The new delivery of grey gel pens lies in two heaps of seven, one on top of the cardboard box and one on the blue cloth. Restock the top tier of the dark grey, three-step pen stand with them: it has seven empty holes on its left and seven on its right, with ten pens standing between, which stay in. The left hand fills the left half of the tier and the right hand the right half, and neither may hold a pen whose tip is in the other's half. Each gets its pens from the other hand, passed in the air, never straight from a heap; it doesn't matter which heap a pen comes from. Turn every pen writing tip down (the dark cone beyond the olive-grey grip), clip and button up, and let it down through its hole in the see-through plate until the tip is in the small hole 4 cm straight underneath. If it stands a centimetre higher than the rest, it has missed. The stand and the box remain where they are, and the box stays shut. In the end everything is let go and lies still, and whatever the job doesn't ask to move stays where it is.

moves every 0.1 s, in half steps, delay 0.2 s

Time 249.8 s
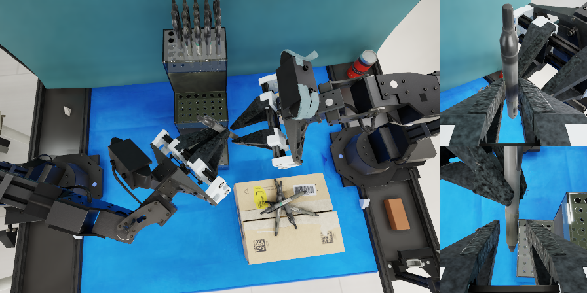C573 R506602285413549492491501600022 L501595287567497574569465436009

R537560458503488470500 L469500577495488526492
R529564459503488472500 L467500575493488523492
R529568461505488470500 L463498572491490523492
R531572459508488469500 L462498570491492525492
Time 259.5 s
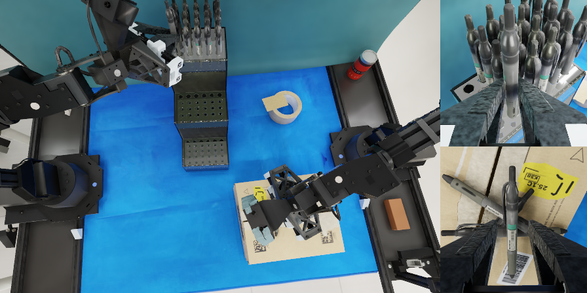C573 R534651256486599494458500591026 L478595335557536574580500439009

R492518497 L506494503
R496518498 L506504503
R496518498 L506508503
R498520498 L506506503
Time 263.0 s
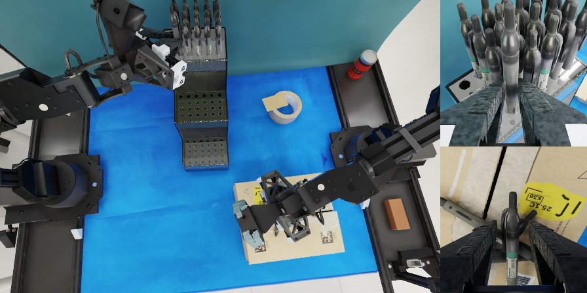C573 R532658255488599495458500591026 L479599335556537574580501439008

L498512498500500498492
L500510498
L500510498
L498510498
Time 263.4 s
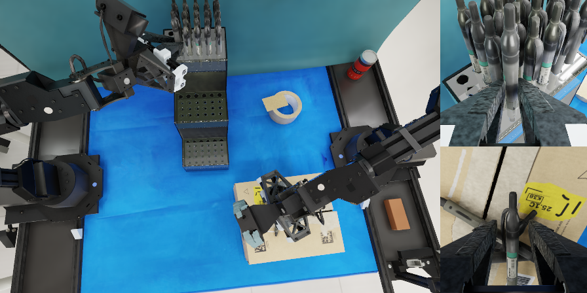C573 R532658255488599495458500591026 L479601335556537574580500440008

L500510498
L500508498502502498492
L500512496
L498510498
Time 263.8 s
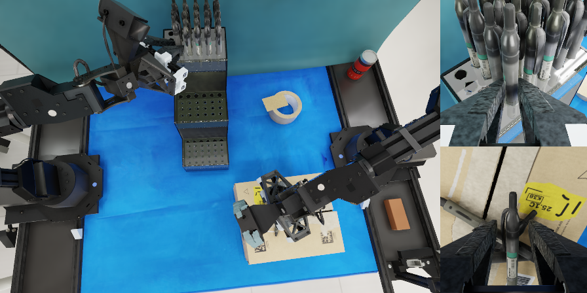C573 R532658255488599495458500591026 L479603335556536574580500440008

hold
hold
hold
hold
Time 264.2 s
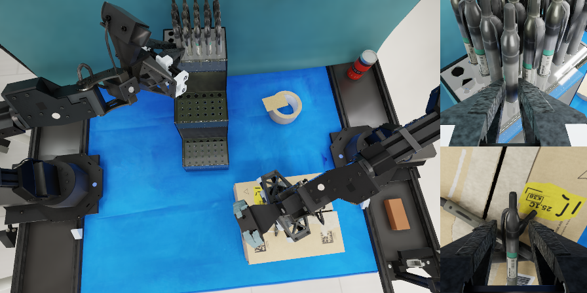C573 R532658255488599495458500591026 L479605335557535574579501439008

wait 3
R498502502 L500500500500498500514
R498504502 L500500500500498500509
R498504504500498500473 L500498498500500500505
R498504502500500500473 L504498498
R498502502500500500487 L502496498
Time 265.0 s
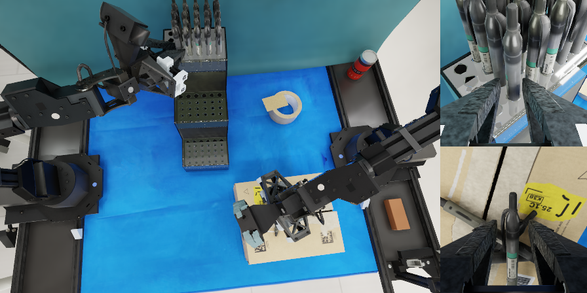C573 R532658255488599495458500591020 L478605336556536575580500440017

R498502502500500500488 L502496498
R498502502500500500488 L502498498
R500502500500500500488
R500490502 L495496489
R502478500 L486496480
R498452502498500502490 L478492463
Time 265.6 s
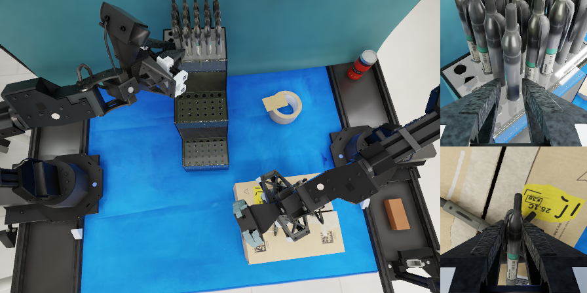C573 R531658255488599495458500591012 L478605335556536575580500440017

R492426499495502505490 L476492451
R471412507492506517490 L492496445500498496500
R456410511489508527490 L512502445499496494500
R463432510489508523490 L514504465
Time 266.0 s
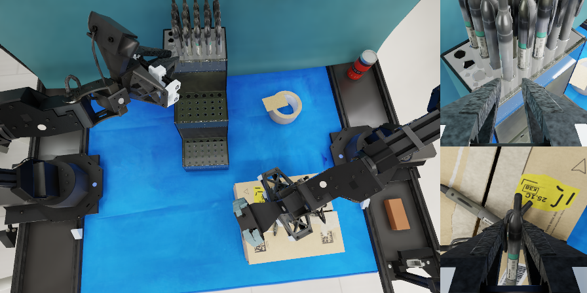C573 R532654256489599495458500591012 L475604329557535574580500440017

R458434513489508527490 L520506468502496498500
R450428516488510533490 L524504469503494494500
R454430515489508529490 L524502469503496494500
R454426519488510531490 L527496463503498492500
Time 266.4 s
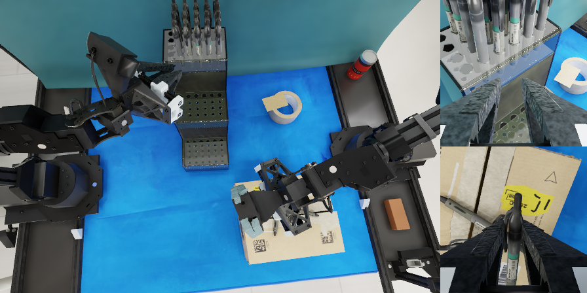C573 R526645258477597491463500593012 L478604321557533575581496441017

R451418522488510533490 L527492463503496490500
R457422521488508531490 L522490466505498491500
R461418524488510533490 L523490462505498491505
R459412527490510535490 L523486460503498488505
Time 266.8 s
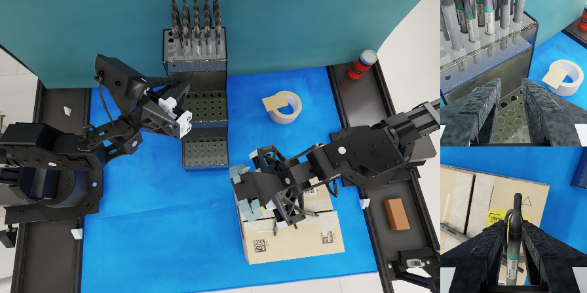C573 R518636262463592487468500595012 L482605314557530576581493442017

R465416524490508531490 L520488466503496488500
R464412528490510531490 L521486460506498487500
R466406532492510533490 L519484460506500487500
R470408529492510533490 L519482462506500487500
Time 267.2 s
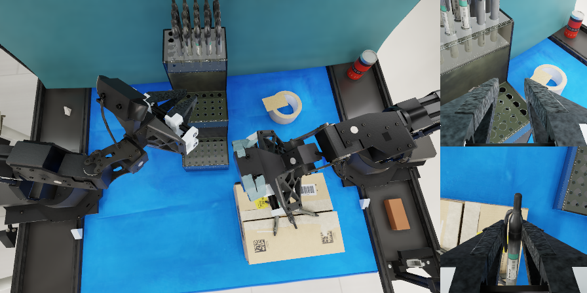C573 R512626267449585485473500596012 L485604307559525577581488442021

R474408531492510533490 L519484462506500487500
R476402533492510535490 L517482460504500484500
R478406534492510533490 L515484459504500486500
R482404536494510534490 L513482459504500486505
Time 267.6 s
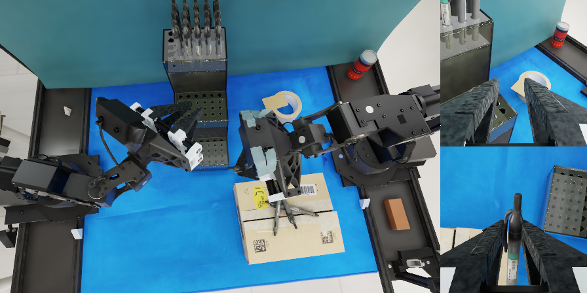C573 R508615272435575486478500598012 L488602300561519577579483441021

R484400536494510534490 L513482457504500484505
R486402537494510534490 L511482459504500484500
R484402536494510534490 L512478453504502482500
R479400538494510534490 L510476447505502478500
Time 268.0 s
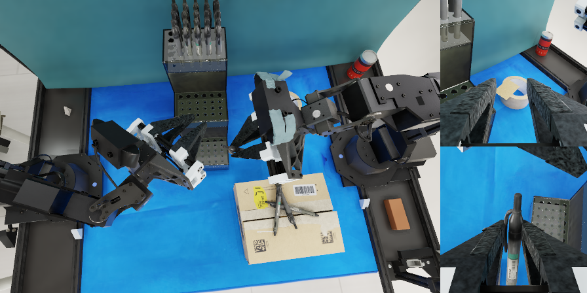C573 R504603278424563488484500599012 L490600292563513577577477440025

R485420526495508526490 L509480461504502482500
R469442510496504518490 L507480459506502485500
R450458500497502512490 L505478454504502480500
R456468497497500508490 L504482466502502484500
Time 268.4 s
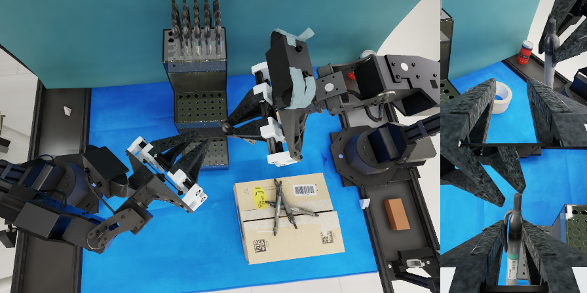C573 R501592284415552491489500599012 L492598284566505575573470438025

R470478498 L516484486501502488500
R480478498 L525486507503500490500
R486480498 L531488524503498494500
R492482499 L528488534
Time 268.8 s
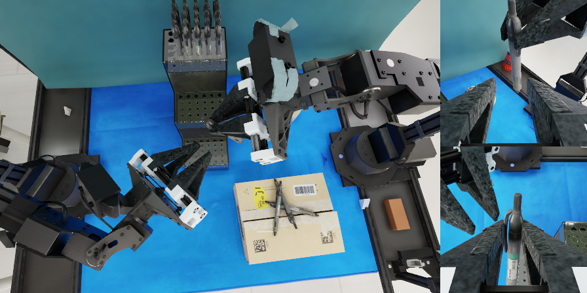C573 R495590284414550490489501599012 L493596278568499573568465436025

R496482500 L524492535
R498480500 L521492531
R498482500 L517492526
R498482500 L510492519
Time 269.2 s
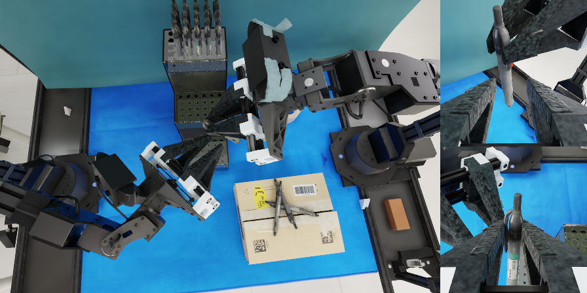C573 R494590284414550490489501599012 L498596282568498573568465436025

R498486500 L510492519
R498490500 L510490519
R500494500 L511490523
R500496500 L511492523
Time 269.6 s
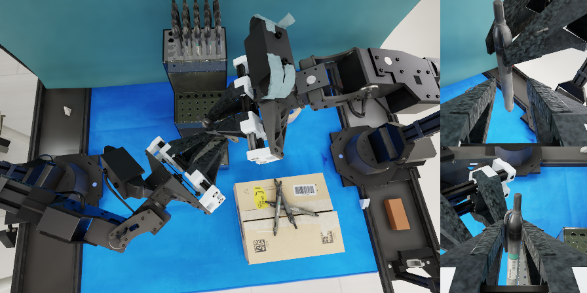C573 R494588284413549490489501599012 L500596284568498573568465436025

L508492519
L505494513
L503492510
L501492510
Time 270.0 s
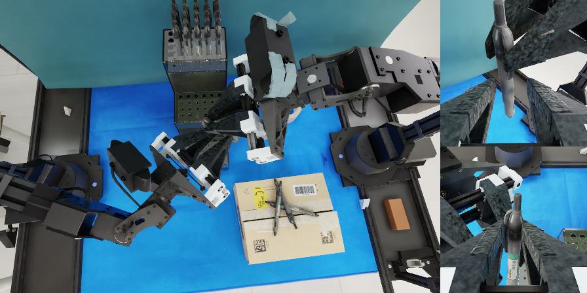C573 R493587283413548490489501599012 L501596285568498573568465436025

L501492510
L501492508
L499496506
L498496502
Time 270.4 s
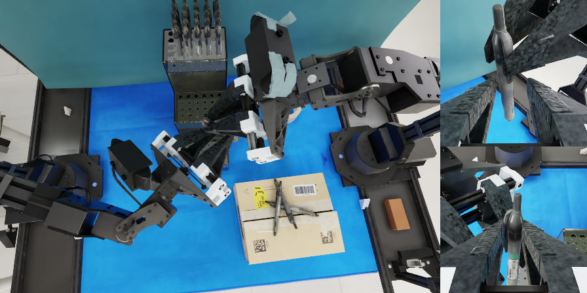C573 R493587283413548490489501599012 L502595286568497574568465436025

L498500502
hold
hold
L502500500500500500475
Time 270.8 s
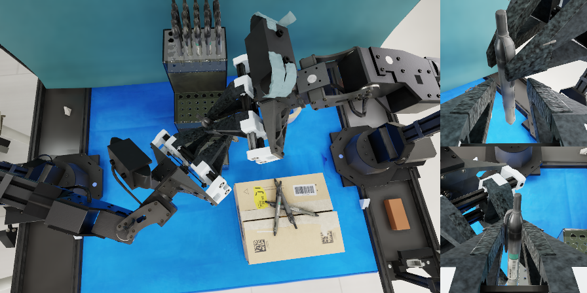C573 R493587283413548490489501599012 L502595287567497574569464436025

L500500500500500500475
L500500500500500500487
L502498496500502498493
L502502496500502500493
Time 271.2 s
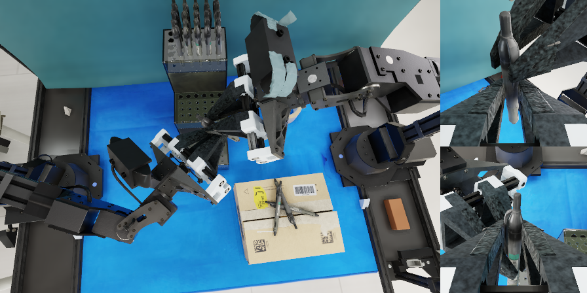C573 R493587283413548490489501599012 L501595287567497575569464437008

L502500496500502500493
hold
L502500496
R500498500502500500514
R500502500502500500511
R500500502500500500508
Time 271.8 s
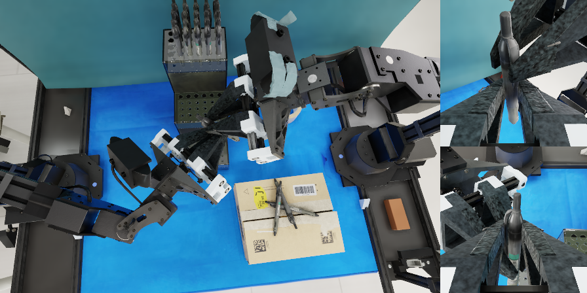C573 R493587283413548490489501599013 L501594287567497575569464437008

hold
hold
hold
R514494502
